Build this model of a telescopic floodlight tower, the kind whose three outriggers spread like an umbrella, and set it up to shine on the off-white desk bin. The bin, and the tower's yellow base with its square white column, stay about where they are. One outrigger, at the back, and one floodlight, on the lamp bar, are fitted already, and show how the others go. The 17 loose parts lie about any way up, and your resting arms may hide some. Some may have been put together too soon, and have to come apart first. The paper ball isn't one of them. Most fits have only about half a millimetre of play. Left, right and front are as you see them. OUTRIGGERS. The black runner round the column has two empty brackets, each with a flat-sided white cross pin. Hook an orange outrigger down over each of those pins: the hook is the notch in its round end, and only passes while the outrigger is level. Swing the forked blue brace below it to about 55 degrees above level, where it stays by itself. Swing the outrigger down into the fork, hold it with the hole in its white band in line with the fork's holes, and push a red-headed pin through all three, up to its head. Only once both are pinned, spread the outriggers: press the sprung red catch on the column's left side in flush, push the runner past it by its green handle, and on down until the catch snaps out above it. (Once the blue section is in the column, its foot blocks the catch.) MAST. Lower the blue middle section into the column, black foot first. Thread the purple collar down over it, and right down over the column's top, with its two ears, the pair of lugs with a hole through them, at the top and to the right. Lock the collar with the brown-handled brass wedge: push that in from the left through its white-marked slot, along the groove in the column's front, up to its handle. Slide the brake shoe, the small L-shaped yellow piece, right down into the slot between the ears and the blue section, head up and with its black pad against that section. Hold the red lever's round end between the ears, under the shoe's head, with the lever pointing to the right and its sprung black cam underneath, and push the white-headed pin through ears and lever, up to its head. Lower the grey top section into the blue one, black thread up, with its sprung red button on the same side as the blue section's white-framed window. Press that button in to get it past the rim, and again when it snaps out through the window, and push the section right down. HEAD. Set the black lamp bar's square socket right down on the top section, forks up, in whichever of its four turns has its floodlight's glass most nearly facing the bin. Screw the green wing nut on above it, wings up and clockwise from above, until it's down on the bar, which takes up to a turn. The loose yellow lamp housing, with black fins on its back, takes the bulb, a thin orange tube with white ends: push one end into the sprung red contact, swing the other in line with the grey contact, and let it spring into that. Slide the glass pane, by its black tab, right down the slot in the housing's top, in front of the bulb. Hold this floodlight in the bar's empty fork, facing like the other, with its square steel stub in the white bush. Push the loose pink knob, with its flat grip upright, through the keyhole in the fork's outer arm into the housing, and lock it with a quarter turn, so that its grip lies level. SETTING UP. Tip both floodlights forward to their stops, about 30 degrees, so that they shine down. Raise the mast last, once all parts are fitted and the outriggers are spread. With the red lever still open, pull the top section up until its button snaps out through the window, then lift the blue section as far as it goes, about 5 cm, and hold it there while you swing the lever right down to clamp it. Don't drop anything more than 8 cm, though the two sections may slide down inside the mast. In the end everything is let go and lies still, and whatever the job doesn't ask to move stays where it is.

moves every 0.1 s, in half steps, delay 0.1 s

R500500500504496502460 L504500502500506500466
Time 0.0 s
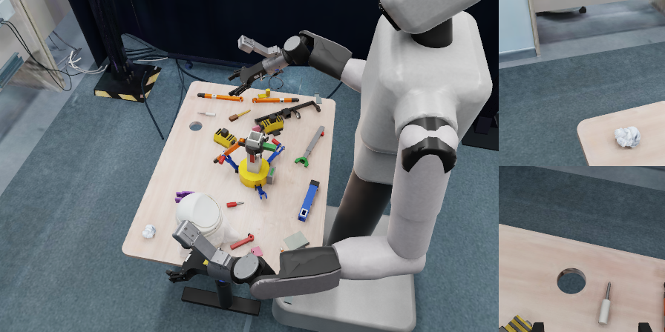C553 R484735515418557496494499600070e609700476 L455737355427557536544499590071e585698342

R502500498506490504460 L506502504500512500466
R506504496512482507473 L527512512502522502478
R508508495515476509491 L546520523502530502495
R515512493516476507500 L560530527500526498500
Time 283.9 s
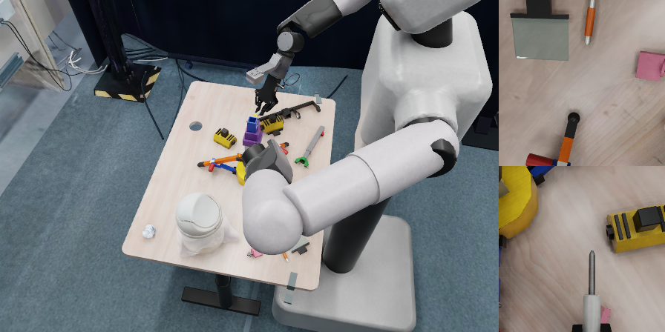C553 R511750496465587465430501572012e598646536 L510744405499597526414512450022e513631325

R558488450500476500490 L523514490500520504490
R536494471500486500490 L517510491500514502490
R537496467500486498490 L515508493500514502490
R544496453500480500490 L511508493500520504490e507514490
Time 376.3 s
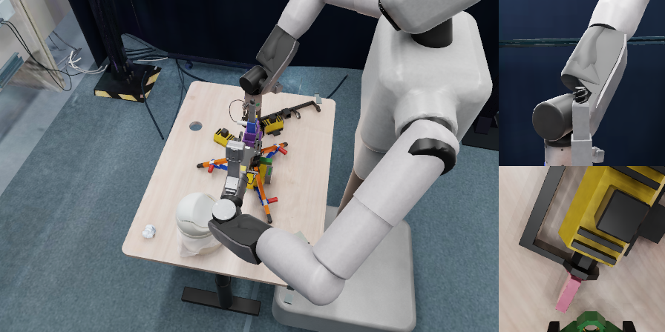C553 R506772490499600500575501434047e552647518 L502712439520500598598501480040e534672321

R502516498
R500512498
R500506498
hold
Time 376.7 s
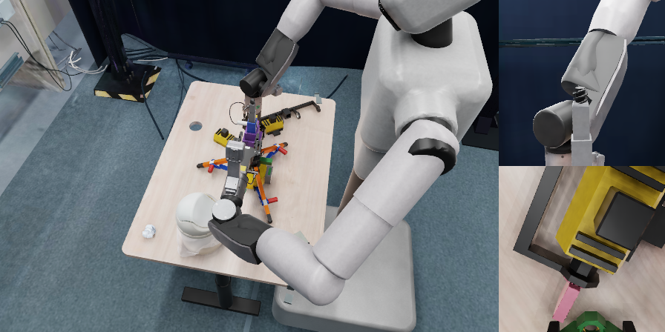C553 R506774490499600500575501434047e551649517 L502712439520500598598501480040e534672321

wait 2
R500502498
R500504500
R498506500
R498506500
R500506498
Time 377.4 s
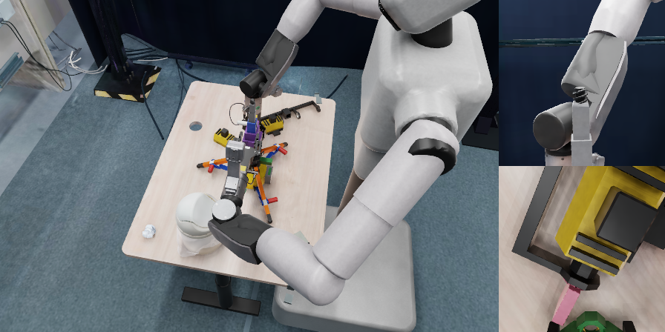C553 R505775490499600500575501434047e551649517 L502712439520500598598501480040e534672321

R500500500
R500500500
R500498500
hold
R502500500500500500514
R502500500500500500511
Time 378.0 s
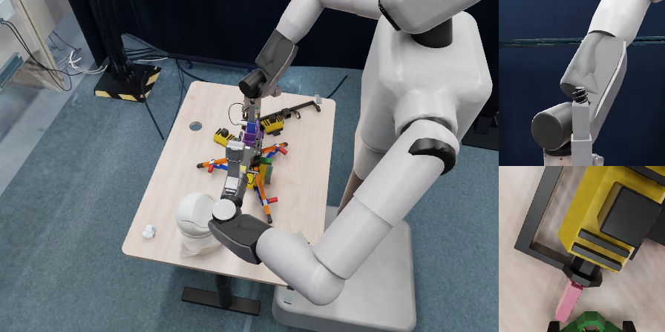C553 R505775490498600500575501434049e551649517 L502712439520500598598501480040e534672321

R502500500500500500507
hold
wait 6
R496480498
R494458498
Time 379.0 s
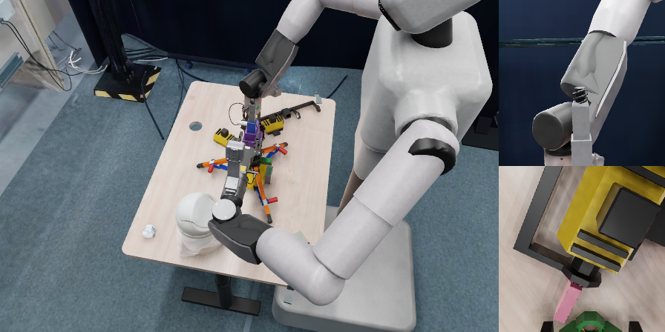C553 R505775490499600500575501434057e552649517 L502712439520500598598501480040e534672321

R492444499500510502500
R496442502500518502500
R502454506498528500478
R503464508498534500478
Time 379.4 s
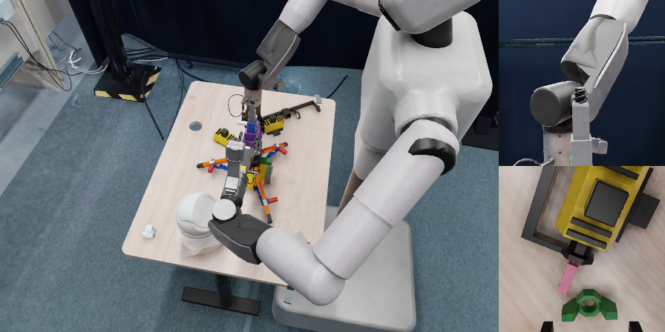C553 R505764490499600500566501425049e555645522 L502712439520500598598501480040e534672321

R509474513500536498486
R515478513498536498500
R519482515498536498500
R522486522500538498500e525490518
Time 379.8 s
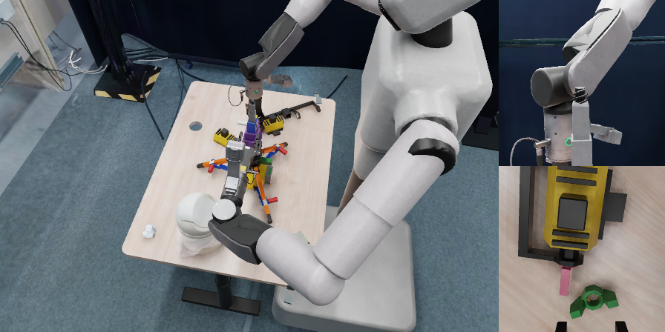C553 R508759493500600500544500410036e561645526 L502712439520500598598501480040e534672321

R526488522500538498500e523484518
R526488530500534498500
R528492530500536498500
R528494530500538498500
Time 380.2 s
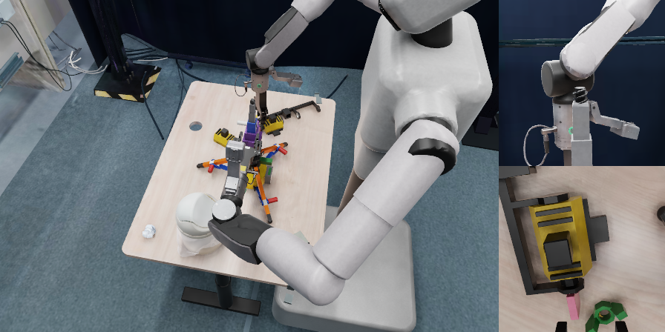C553 R513757498502600500517499402036e567643530 L502712439520500598598501480040e534672321

R532498530500536498500
R532498532500536500500
R534500531498536498500
R534500533498536498500
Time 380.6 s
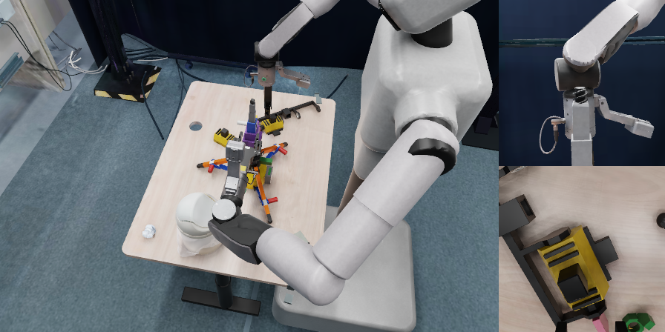C553 R519756503502600499494499400036e573642532 L502712439520500598598501480040e534672321

R532502534500538498500
R534504533500538498500
R534504531500536498500
R534504531500536498500
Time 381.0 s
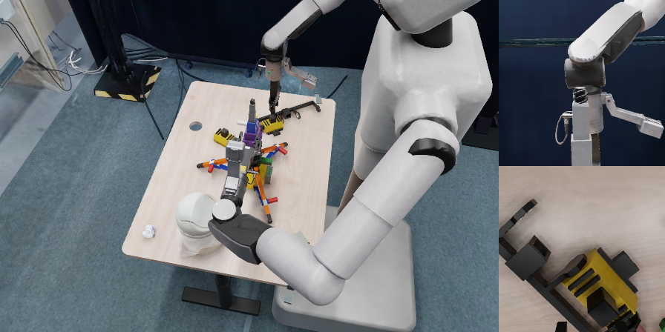C553 R526757510503600497467499406036e580641535 L502712439520500598598501480040e534672321

R532506528500538498500
R530506528500538498500
R528506526500536498500
R524506524500534498500
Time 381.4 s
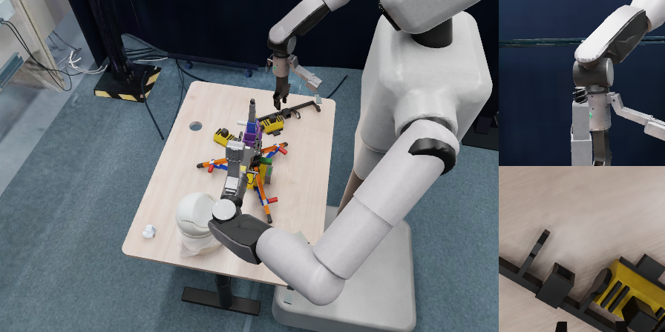C553 R533758516504600496440499420036e587640537 L502712439520500598598501480040e534672321

R515504515500522498500
R511502513500520500500
R509502513500524500500
R513504513500522498500
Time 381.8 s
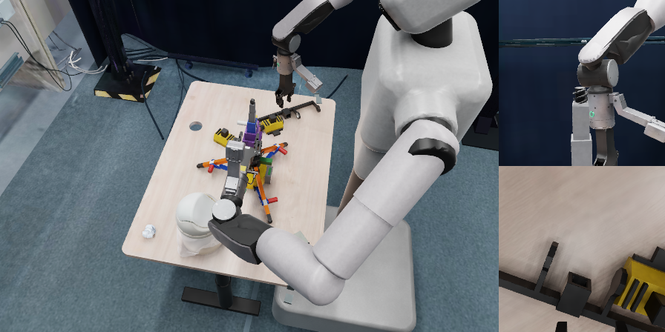C553 R536759519504600495427500432036e590639537 L502712439520500598598501480040e534672321

R506502506500512500500
R505502510500518500500
R507502511500528498500
R507502511500522498500
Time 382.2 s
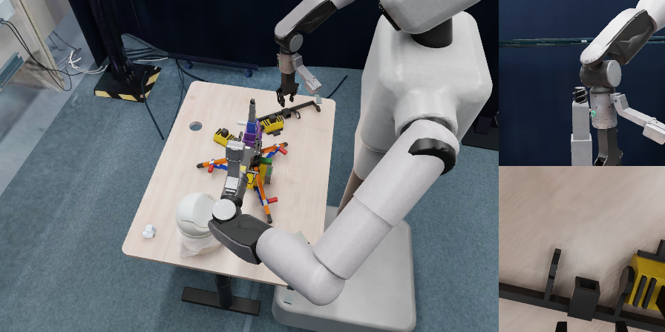C553 R538759520505600494417500444036e591639537 L502712439520500598598501480040e534672321

R505502508500526500500
R506502506500534498500
R504500504500520498500
Re508508499
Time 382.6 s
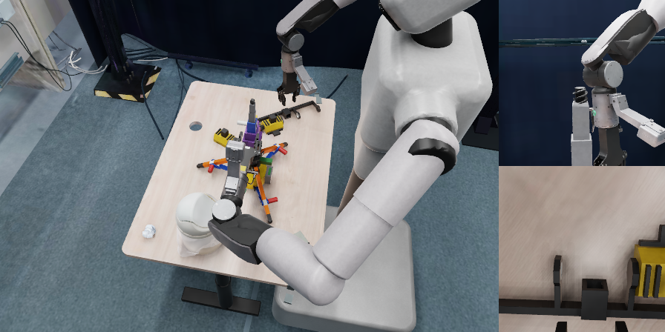C553 R539760521505600493409501459036e593639537 L502712439520500598598501480040e534672321

Re508508499
hold
R504502502
hold
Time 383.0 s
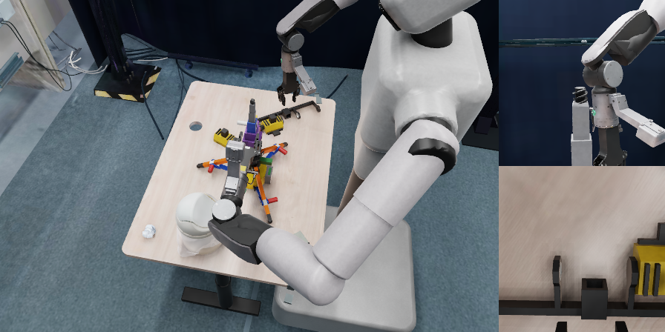C553 R539760521504600493409501459036e593640537 L502712439520500598598501480040e534672321

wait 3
R496520500
R496538498502500502500
R501546492
R505542492
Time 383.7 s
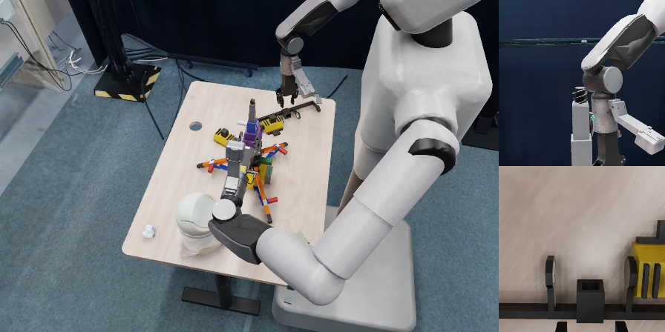C553 R538765521503600494409500459036e591642537 L502712439520500598598501480040e534672321

R502532496
R502526496
R504522498
R504520498500498500500
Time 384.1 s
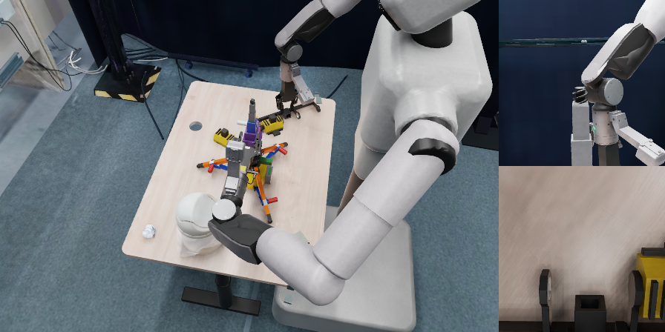C553 R538770520503600494409500459036e588644536 L502712439520500598598501480040e534672321

R504514498
R504512496
R502514498
R502518498
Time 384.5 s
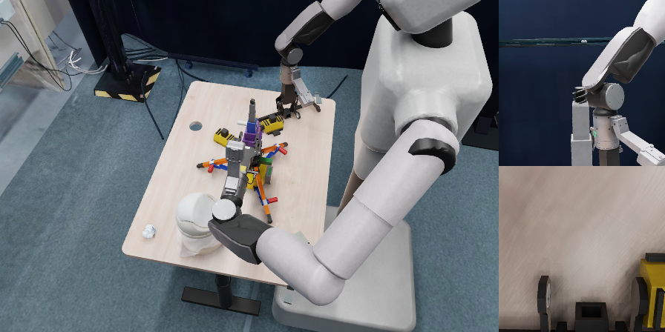C553 R538773520503600494409500459036e587646535 L502712439520500598598501480040e534672321

R504514498
R504508498500500500478
R502504498500500500478
R502502498502500500486
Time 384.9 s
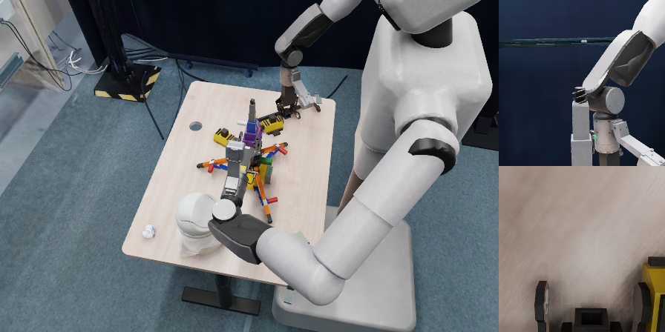C553 R538774520503600494409500459025e587647535 L502712439520500598598501480040e534672321

R502502500502500500489
R502502500500500500489
R502502500500500498489
hold
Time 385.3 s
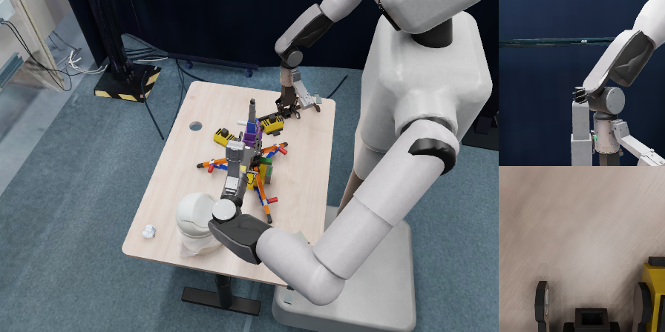C553 R538774520502600494409500459025e587647535 L502712439520500598598501480040e534672321

hold
hold
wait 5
R502482496 L500500500494500500500
R502462494 L500500498490502499500
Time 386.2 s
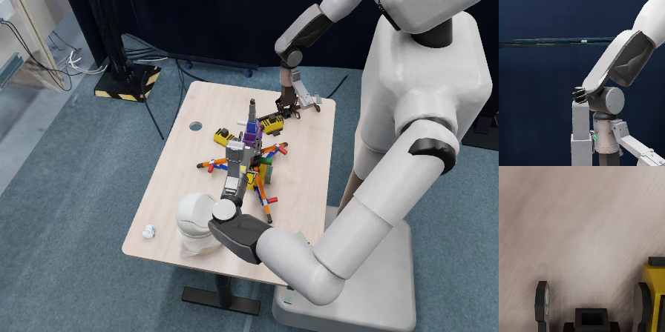C553 R538774520503600494409501458025e587646535 L502712439520500598598500480040e534672321

R497454492490502501490 L496492496480502503500
R491454491480506501490 L492490495472500504500
R485454485472510500490 L487478491467500506500
R480452478470512498490 L487474487466502505500
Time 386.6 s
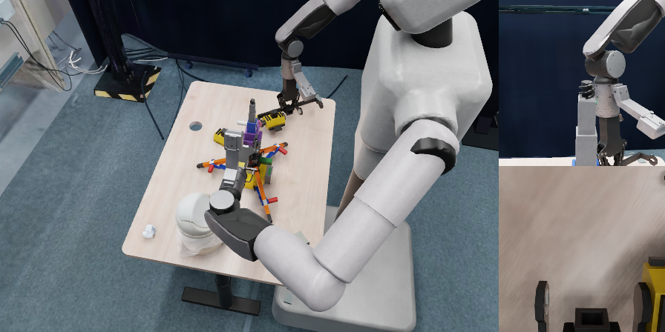C553 R538764516505598481408497462025e591642537 L501712438520521596598496480040e532665316

R476446472472512498490 L483468485469502508500
R474442468474510500490 L481470487473502506500
R478452474480508501490 L483476489480500505500
R478452472482508499490 L485476489480500505500
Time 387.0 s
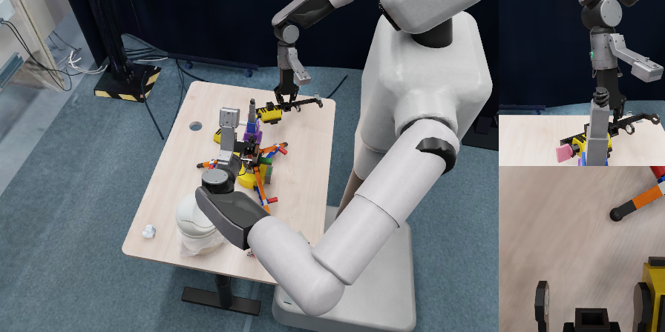C553 R535754510504592462405492470025e592640537 L497707435520540589598495480040e530656312

R477444464480506499490 L485476487478502504500
R473438462480506501490 L483472489478502504500
R475438462480506501490 L481472489478502504500e488482503
R475438460482506501490 L481472487477502506500e488482505
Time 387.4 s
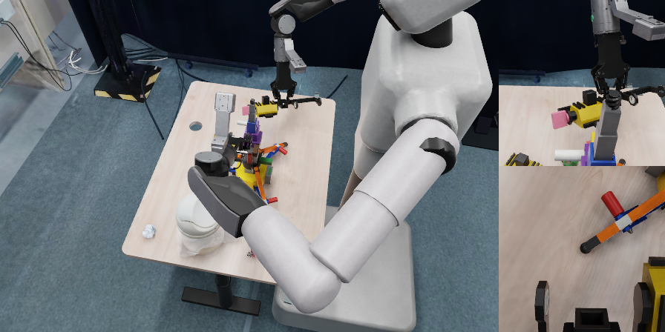C553 R531743502504586449403490476025e593639537 L494704431520556581598493481040e527651312

R475440460482506501490 L483468491480500505500
R475440458482506501490 L484470493478502504500
R477440460484506499490 L484474493478502504500
R477440458484504499490 L484474493478502504500
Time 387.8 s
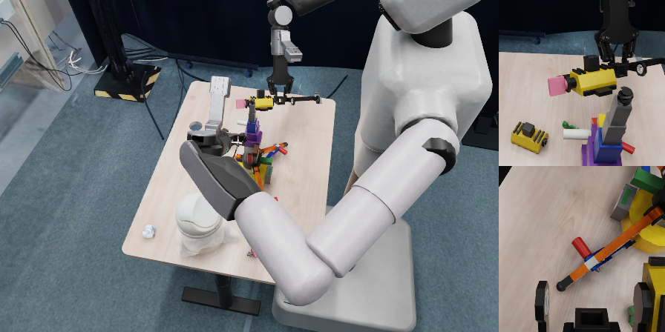C553 R527731494503579438402489482025e593637538 L491700428518569570598492482040e524647314

R477440458484504501490 L488480493478502504500
R477438458484506501490e506504500 L488480495478502504500
R477438458484506499490 L488484493478502504500
R479442456482506499490 L490486495478500504500
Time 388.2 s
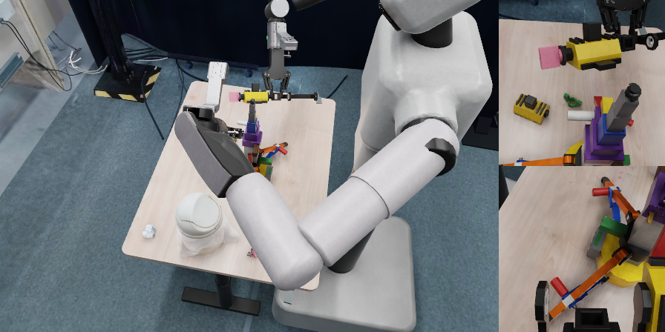C553 R523718486500571430402488487025e594637538 L489697426517580557598491483040e519641318

R479444456482504499490 L494490498476500504500
R479442458482504501490 L494492500476502504500
R477440456482504501490 L496492502488502503500
R479440454484506499490 L498494502
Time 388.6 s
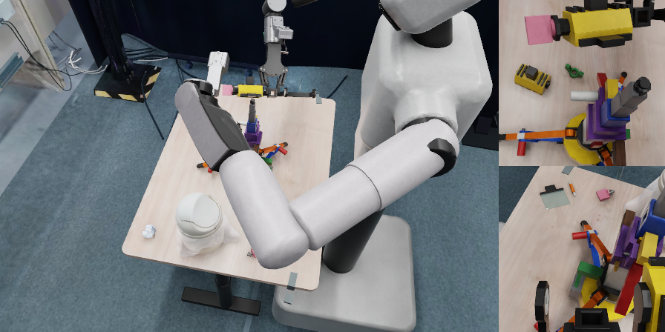C553 R519707478498561421401488493025e594637538 L488695426516588545598491484040e515637323

R477440454484506499490
R477438454482504501490
R477440454480504501490
R477442454480504499490
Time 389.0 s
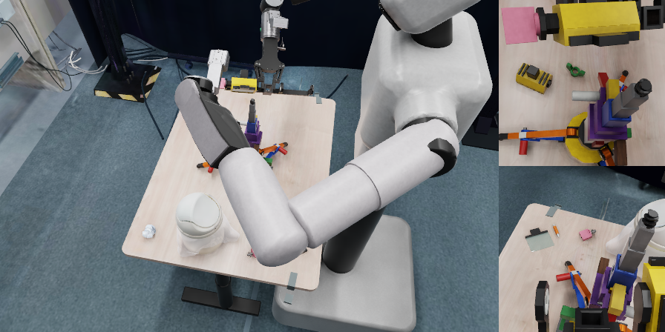C553 R515695469495551414401489499025e593637538 L488695426515588545598491484040e515636323

R477442454480506499490
R478440450478508498490
R479444452478506498490 Le498486500
R479448452474506498490 Le498486500
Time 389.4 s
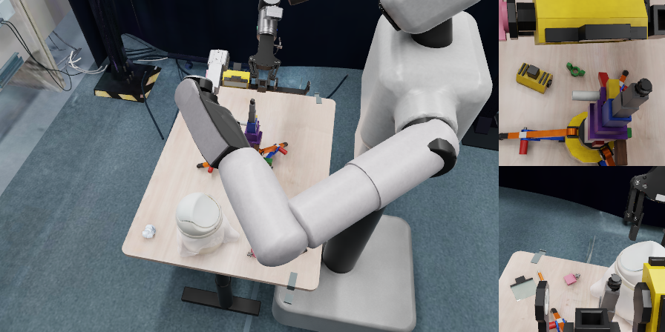C553 R511685461492539408401491505025e591637537 L488695426516588545598491484040e515636323

R479452454472508498490 L496500500
R487466463480506499490
R488476467476506498490
R488478467472508498490
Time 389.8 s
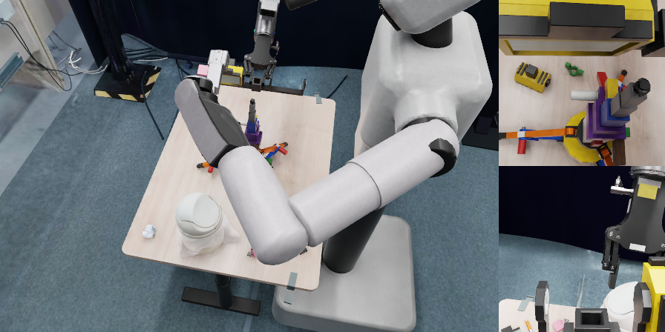C553 R506676453486520403401493513025e589639537 L488695425516588545598491484040e515634323

R494492475480506497490
R497506484480504497490
R497510486476506496490
R499516492484506495490
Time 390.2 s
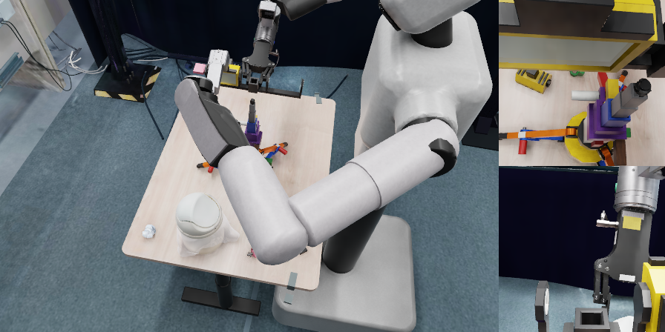C553 R505675449482507402402497518025e588642536 L488695425516588545598491484040e515634323

R500516494492502497490
R498512498
R500514498
R500514498 Le498488500
